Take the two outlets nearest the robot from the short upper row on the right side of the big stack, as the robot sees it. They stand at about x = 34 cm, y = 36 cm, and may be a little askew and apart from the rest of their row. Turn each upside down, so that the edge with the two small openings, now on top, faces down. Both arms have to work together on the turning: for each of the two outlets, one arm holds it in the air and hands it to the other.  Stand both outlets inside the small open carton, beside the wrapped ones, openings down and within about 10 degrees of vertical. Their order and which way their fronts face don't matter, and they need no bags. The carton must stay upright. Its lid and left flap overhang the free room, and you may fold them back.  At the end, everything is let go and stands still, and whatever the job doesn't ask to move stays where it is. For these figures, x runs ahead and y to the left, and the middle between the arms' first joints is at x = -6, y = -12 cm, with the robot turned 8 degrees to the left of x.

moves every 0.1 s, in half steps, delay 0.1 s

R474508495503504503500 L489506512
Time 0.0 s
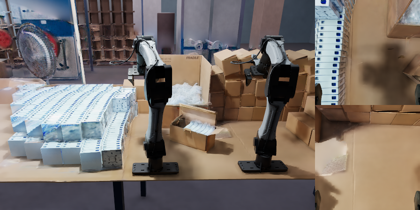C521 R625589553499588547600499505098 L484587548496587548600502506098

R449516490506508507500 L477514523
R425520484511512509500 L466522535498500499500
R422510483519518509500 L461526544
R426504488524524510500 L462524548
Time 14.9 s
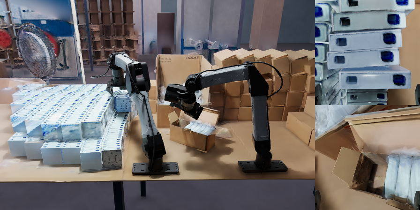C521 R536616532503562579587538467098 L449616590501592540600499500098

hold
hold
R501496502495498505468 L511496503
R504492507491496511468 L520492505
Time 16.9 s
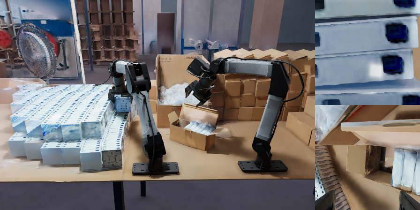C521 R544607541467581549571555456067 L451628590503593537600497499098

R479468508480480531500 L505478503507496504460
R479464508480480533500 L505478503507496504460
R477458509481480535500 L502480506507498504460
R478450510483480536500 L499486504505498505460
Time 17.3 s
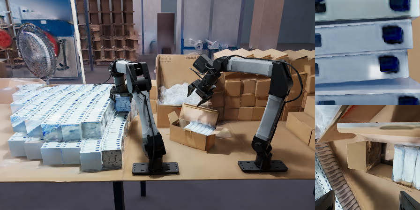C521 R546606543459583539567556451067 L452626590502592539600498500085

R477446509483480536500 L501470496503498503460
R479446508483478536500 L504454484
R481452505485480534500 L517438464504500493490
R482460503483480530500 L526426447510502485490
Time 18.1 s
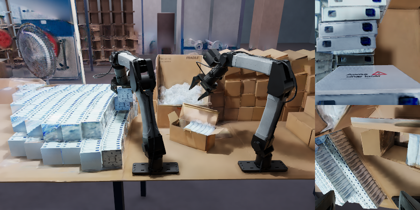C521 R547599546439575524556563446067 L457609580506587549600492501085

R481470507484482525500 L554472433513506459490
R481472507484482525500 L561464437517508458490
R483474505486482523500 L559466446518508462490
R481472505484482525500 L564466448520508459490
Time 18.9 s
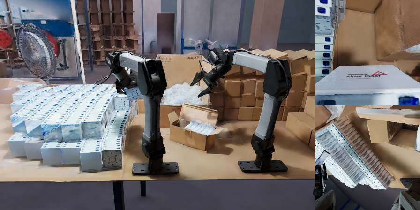C521 R547595548427568511549563440067 L472600563531572562593465494085

R483470505486484525500 L566476469520506459490
R485472504485484527500 L568468474523506458490
R484470502483482530500 L571462480527506457490
R485470504487484527500 L558470485522504460490
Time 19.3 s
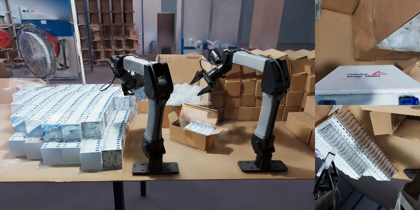C521 R547593548422562504546562437067 L483597556543560567586450490085

R485470504485484527500 L564466484524506460490
R483466505483484530500 L570462484527506457490
R485468506487486527500 L561470487523506462490
R485470506485484527500 L568464485526508459490
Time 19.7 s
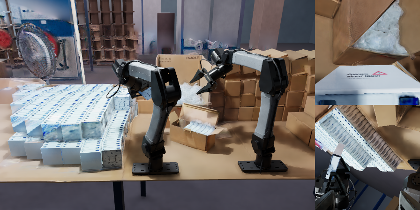C521 R547592549417556499543561434067 L492595551550547573578439486086

R486468502483484530500 L573458487528510459490
R487468504485486527500 L561468489523510462490
R487468504483486530500 L565458486524510462490
R484468502482486530500 L565452488528508461490
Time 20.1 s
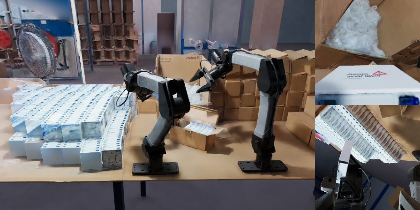C521 R546590549414550493541560431067 L502592548556530577568430478086

R487470504483488528500 L557464488521510465490
R483468507483488530500 L560452485526508466490
R481466507482488532500 L561446487527506463490
R482468509483488530500 L553462489520506469490
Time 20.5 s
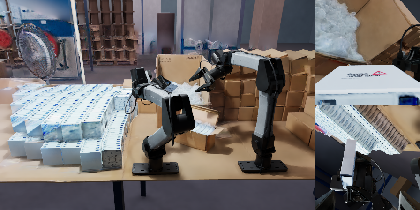C521 R545588548411543487538558428067 L514591543563512576553421468086

R474472510484488532500 L545452489523500471490
R469476509482488532500 L532448497523494473490
R471478506485488529500 L524466504516492477490
R466488504486490523500 L505472511510490485490
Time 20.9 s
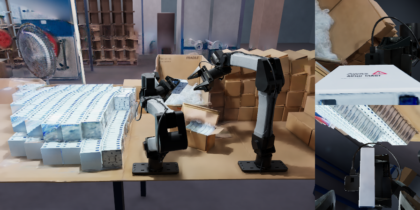C521 R542586549408535484534557425067 L525587538569496572540419458086

R460490499489490520500 L487474518508486491490
R464494498490490517500 L482484518505488496490
R468492497494490516500 L487490514506492498490
R470488498496490516500 L489492513504492501490
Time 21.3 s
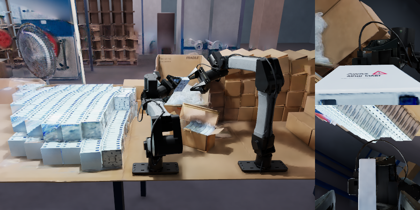C521 R538587549407532483533555423067 L524584539567492574538418457086

R472490496498490513500 L489494513504492501490
R476490496498490513500 L491496513502494501490
R479494498497492511500 L493498510
R479496498497492511500 L496500507
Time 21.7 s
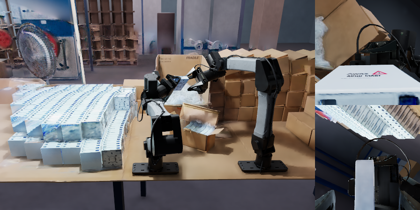C521 R535587549406530482532555423067 L523584540565491576539418457085

R476496496499492511500 L499498502
R476496496501492510500 L500496500
R482494501501494510500 L500496500
R488494501500494508500 L500496500
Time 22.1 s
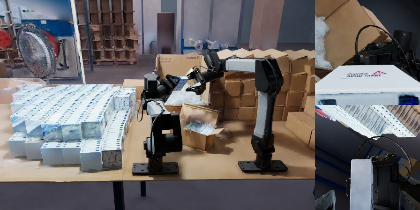C521 R533588548406529481532555423067 L523584541564491576539418458085

R493494504502494508500 L500496500
R493494504502494508500 L499496498
R492494502502494508500 L499494498
R492494502502494508500 L499496498
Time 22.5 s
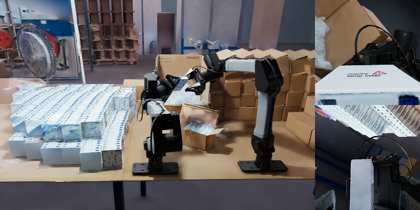C521 R533587548406528481532555423067 L523584541564492576539419458085

R494496502500494506500 L501496498
R496498499499494504500 L501496498
R496500499497494503500 L501496498
L501496498
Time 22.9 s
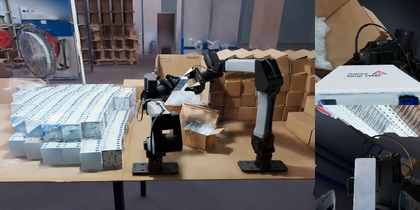C521 R532587548406527480532556424067 L523584541564492576540419457085

R499496498 L501496498
R499492498 L501496498
R501490498 L501496498
R500492500 L501496498
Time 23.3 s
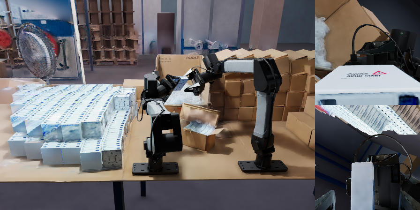C521 R532588548406526478533555423067 L523584541564491576540419457085

R500492500
R500494500
hold
hold
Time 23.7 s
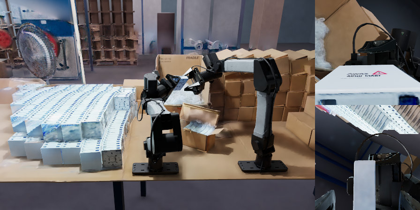C521 R532587548406525479532556424067 L523584541564491576540419457085

hold
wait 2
R502502499500500500460
R502502499500500500460
R502502499500500500460
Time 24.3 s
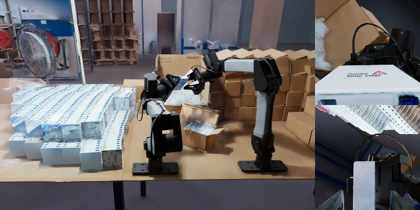C521 R532587548406526478533556424028 L523583540564491576540419457085

R502502499500500500471
R502502499500500500480
R500502500500500500481
R500502500500500500481
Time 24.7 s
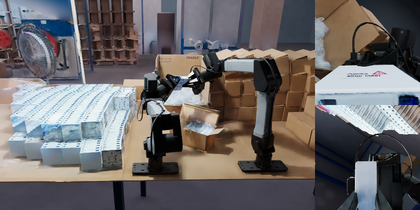C521 R532587548406526479533557424020 L523584540565491576540419457085

L498500501500500500514
L499500502500500500514
L499500502500500500513
hold
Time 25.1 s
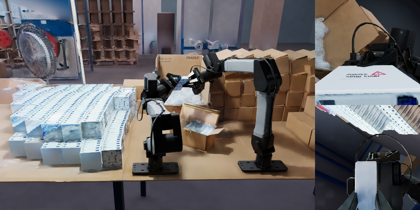C521 R532587548406526479533557424020 L523583540565491576540419456098

L499504502
L499504502
L485502490
L469500478
L447502474495500505500
L441506469488506510500
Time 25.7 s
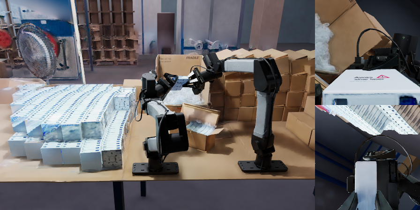C521 R532587548406526479533557424020 L516582539560491580544420458098

R503506495505504488490 L446512486480512518500
R504512491512508478490 L455526504471516523500
R505516488521512465490 L465538516467518524500
R506510490530514458490 L464554519465514524500
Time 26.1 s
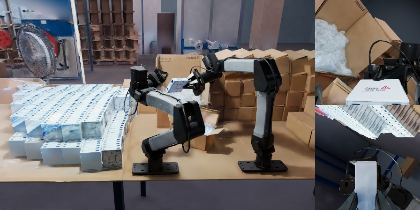C521 R532590547408533480536555425019 L504579542558505581556425464098

R510506491533516455490 L462564513463508525500
R514508492534518453490 L463562510464506527500
R519510493536518450490 L462558507466504528500
R523506493538520452490 L462558507465502529500
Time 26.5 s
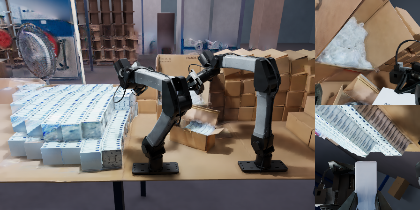C521 R530593544417554488545555430019 L494584549556525579567430475098

R526502497539520454490 L460548507467502530500
R529502498539520454490 L455544511466500528500
R528498502541520453490 L452546516465500529500
R527498507541522453490 L451546518464498527500
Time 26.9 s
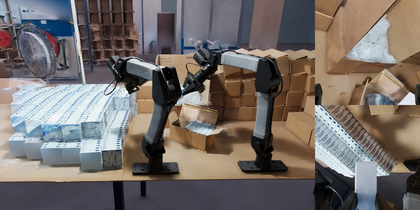C521 R531597541431572500555553435019 L484587553548544575579441484098

R529498508541522453490 L450546522464498527500
R532500510540524451490 L451548526464498527500
R533502513540526451490 L455550533464498527500
R532506516540528451490 L457552539464498527500
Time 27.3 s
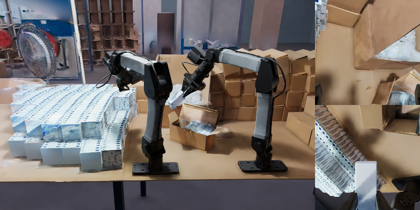C521 R532598537447583515564551443019 L473591560536561570589455493098

R529514523538528450490 L456556544463498525500
R529518527536530450490 L455556546463498525500
R528512532530526460490 L469550530469498517500
R528508532531526464490 L473550530469498517500
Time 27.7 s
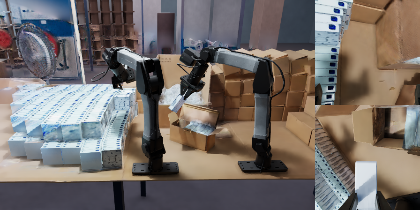C521 R532602536466590528571544445019 L464596570524574563595469499098

R528506532531524464490 L474552534469498517500
R522502527530522467490 L477546538473500516500
R520506527531522464490 L477556542471498515500
R521508529533522463490 L473560543471496515500
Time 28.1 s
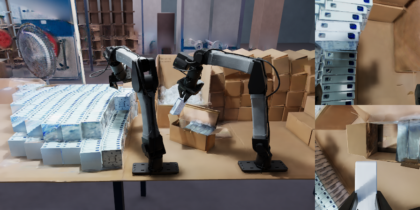C521 R533604536480591537574539445019 L458600577515581557598480503098

R521504531534520465490 L478552540473498514500
R522506533533520463490 L478556540471498515500
R522506533535520463490 L480556533470496513500
R520504534534520465490 L482554532472496512500
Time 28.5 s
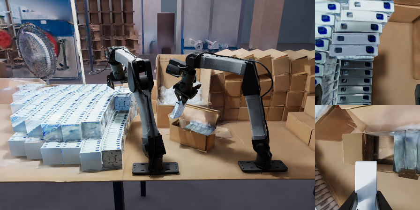C521 R531608538495589546577533445019 L451603587504585552600492505098

R518508534535518463490 L488556522472496510500
R519504536535518463490 L494552514473498506500
R519502536536516465490 L498546507476498503500
R521494531531514470490 L506542498477498500500
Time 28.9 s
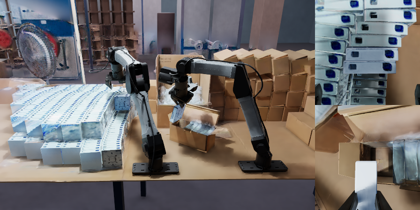C521 R530614540509584553578527444019 L447606594497588548600500507098

R523490529530512473490 L514542490479500498500
R521486529528510475490 L519538486482500495500
R520488527528510473490 L520536488484502494500
R521488523524508476490 L520536488484502494500
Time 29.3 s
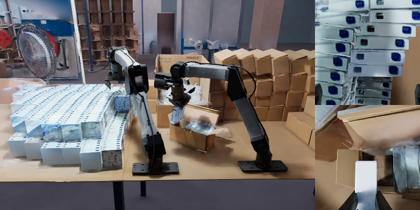C521 R530616541516580557578525442019 L446607594495589546600502508098

R521484521521506479490 L520536488483502492500
R524478518520504484490 L518534491486502494500
R522476519520504484490 L512526492490500494500
R521476517519502486490 L505512495495500497500
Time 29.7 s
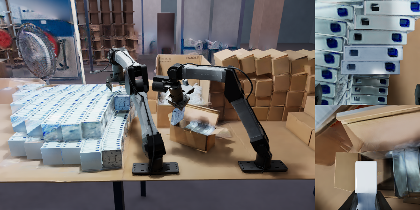C521 R530616542519579558578524442019 L448611593497591541600500506098

R521478517518502484490 L503506495
R517480516517502487490 L501504496
R515484515514502490490 L499504498
R510488512510500493490
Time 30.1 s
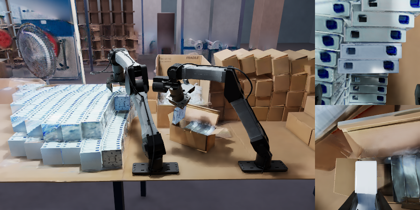C521 R532614543523575562578524442019 L448611592498592540600500506098

R507492509507500496490
R502496506
hold
hold
